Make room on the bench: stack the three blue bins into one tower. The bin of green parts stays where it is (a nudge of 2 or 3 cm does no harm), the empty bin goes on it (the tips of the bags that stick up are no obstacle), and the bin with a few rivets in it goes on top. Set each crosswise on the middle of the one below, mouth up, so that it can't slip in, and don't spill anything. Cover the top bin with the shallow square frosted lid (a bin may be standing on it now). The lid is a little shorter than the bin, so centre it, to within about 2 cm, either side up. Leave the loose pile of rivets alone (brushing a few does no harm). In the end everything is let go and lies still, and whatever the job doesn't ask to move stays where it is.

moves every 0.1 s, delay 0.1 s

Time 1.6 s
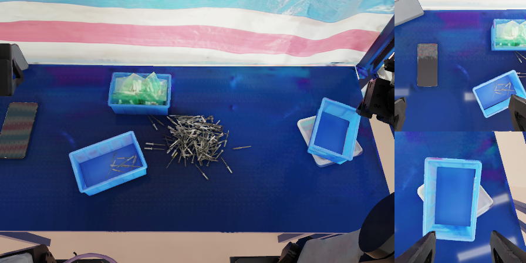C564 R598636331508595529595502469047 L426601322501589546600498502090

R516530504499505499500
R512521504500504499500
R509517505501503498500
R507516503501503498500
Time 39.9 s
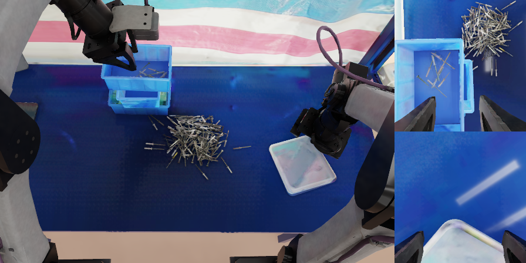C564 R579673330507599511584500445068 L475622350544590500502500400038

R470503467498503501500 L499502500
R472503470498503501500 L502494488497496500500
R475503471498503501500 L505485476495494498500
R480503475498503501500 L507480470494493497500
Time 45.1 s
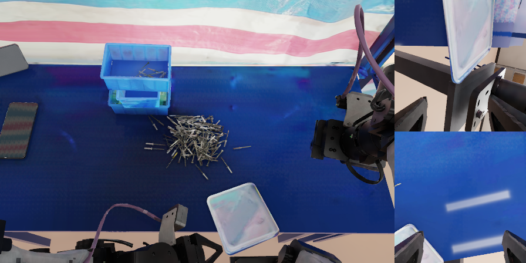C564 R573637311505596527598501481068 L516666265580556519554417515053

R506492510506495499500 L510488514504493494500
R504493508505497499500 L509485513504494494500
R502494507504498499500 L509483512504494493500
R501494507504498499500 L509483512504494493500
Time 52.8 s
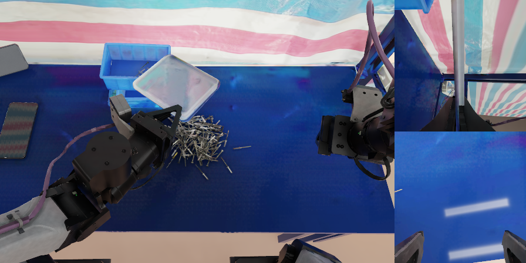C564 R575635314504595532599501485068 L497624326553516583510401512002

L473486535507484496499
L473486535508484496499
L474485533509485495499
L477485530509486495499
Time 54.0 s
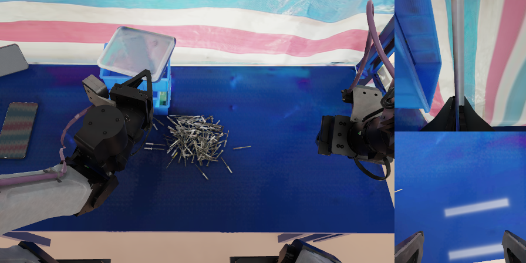C564 R575634314504595532599501485068 L482626346524507597503400506002

L497508501
L497506501
L497503500
L498500499
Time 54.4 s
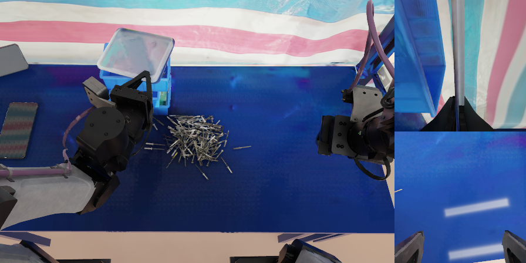C564 R575634314504595532599501485068 L481628347523506597502400506002

hold
L499502499
L499503499
L499503499
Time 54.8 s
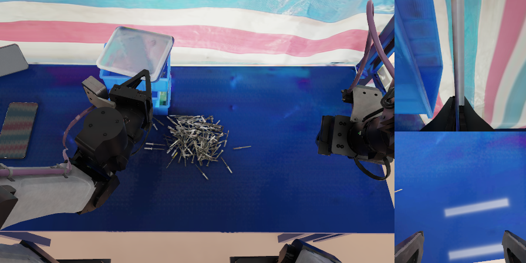C564 R575634314504595532599501485068 L481628347523505597502400505002

L499503499
L499503499
L499503499
L499503499
L499502499
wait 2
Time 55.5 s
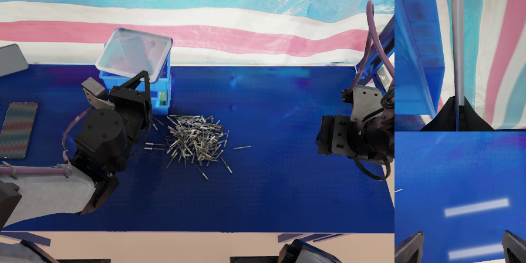C564 R575634314504595532599501485068 L480628347523505597502400505002

hold
hold
hold
hold
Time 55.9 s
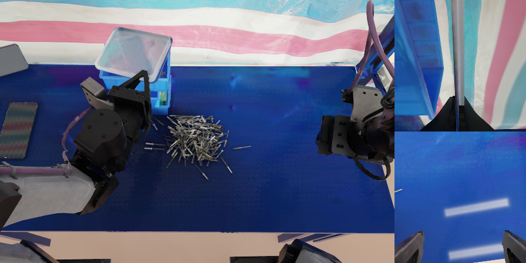C564 R575634314504595532599501485068 L480628347523504597501400504002

hold
hold
hold
hold
hold
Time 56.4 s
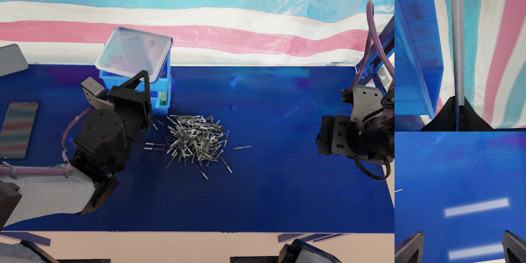C564 R575634314504595532599501485068 L480628347523504597502400504002

hold
L500506500
L500512500500499499499
L500516500
L500514500
L500507500503499498499
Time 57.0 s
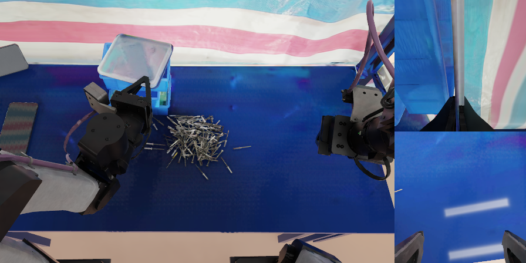C564 R575634314504595532599501485068 L480634347523507597503400506002

L500505500503499498499
L500504500501499499521
L500502499500499500521
L500501499500499500515
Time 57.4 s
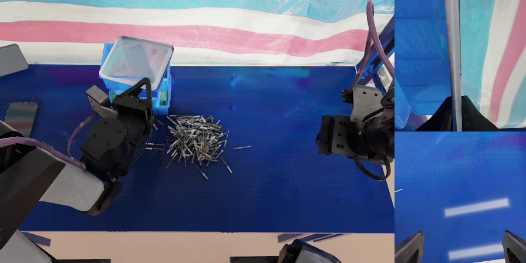C564 R575634314504595532599501485068 L481635347523504597502400504014

hold
hold
L499502500
L500503489
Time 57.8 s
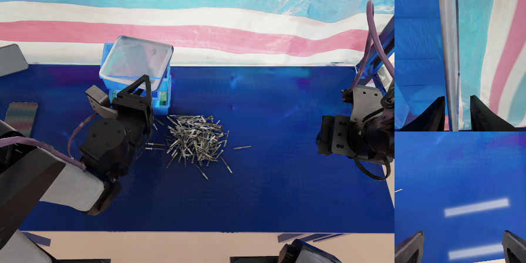C564 R575634314504595532599501485068 L481635347523503597501400503022

L501503478
L502496466
L503484464
L500478470502497498500
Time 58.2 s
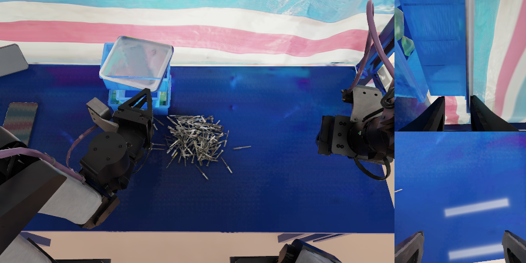C564 R575634314504595532599501485068 L482637339525506597503400505022

L497484477500496499500
L496495481497496501500
L496500484496496502500
L497502486496496502500
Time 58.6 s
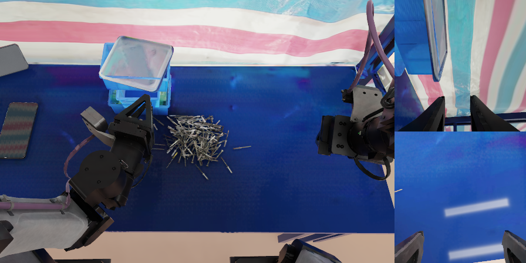C564 R575634314504595532599501485068 L483629331525500597500400500022

L497502489497496502500
L497502490497497502500
L496502491497497502500
L496501491497498501500
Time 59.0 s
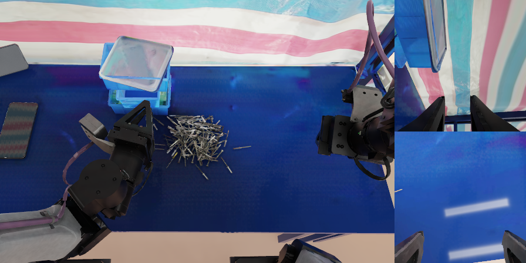C564 R575634314504595532599501485068 L483628327524501597500400501022

L497501491497498501500
L498503493497498502500
L498504496497498502500
L497505498497498502500
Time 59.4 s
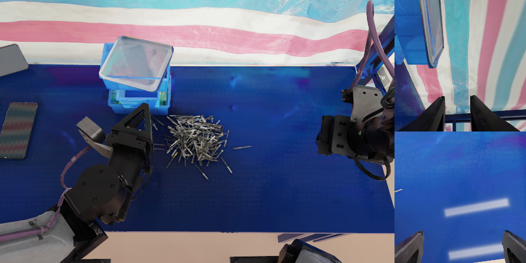C564 R575634314504595532599501485068 L483626325523501597501400501022

L498504499
L498503498
L498502499
L499502499
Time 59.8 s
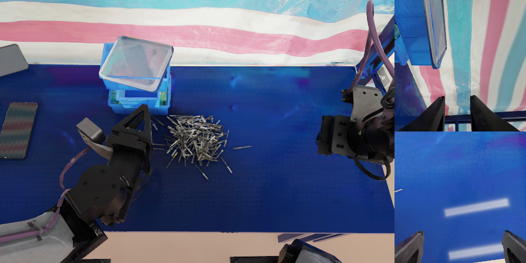C564 R575634314504595532599501485068 L482627325523503597502400502022

L499502499
L499502499
L499502499
L499502499
L499502499
L499502499
L499501499
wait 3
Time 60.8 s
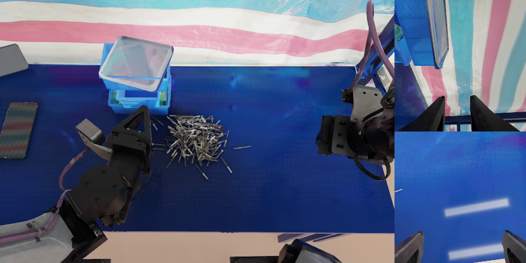C564 R575634314504595532599501485068 L482628325522504598503400503022

hold
hold
hold
hold
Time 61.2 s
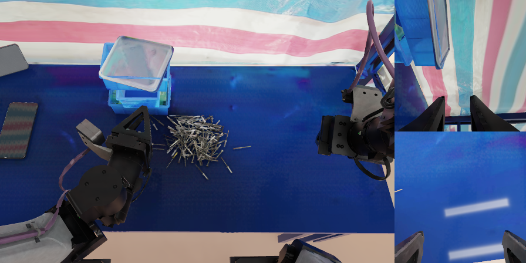C564 R575634314504595532599501485068 L482628325522504598503400504022

hold
hold
hold
hold
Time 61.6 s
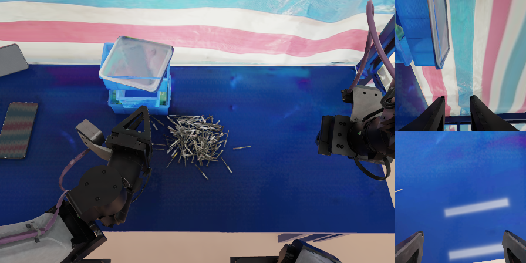C564 R575634314504595532599501485068 L482628325522504598502400504022

hold
hold
hold
hold
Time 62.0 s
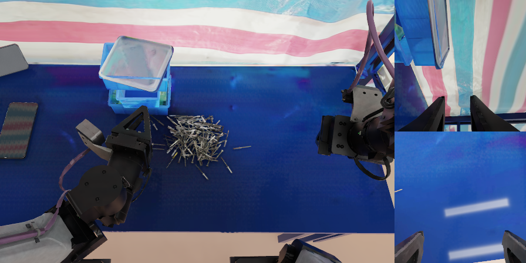C564 R575634314504595532599501485068 L482628325522504598502400504022

hold
hold
hold
hold
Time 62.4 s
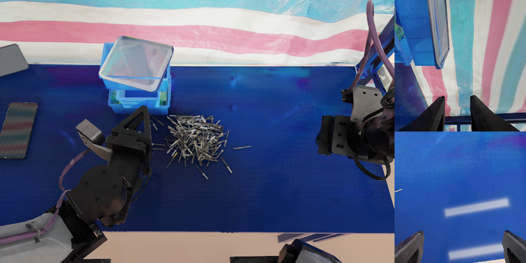C564 R575634314504595532599501485068 L482628325522504598502400504022

done
